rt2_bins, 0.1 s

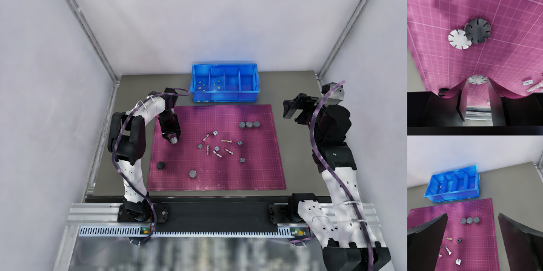R 311 -282 323, 98 7 -17, 2 -96 -28, 84. L 333 200 43, -2 -1 -100, 26 -96 1, 30. Camera -156 14 957, 48 4 -88, 1 -100 -4

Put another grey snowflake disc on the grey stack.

0 128 128 128 128 128 128 0 121 126 127 128 128 114 182
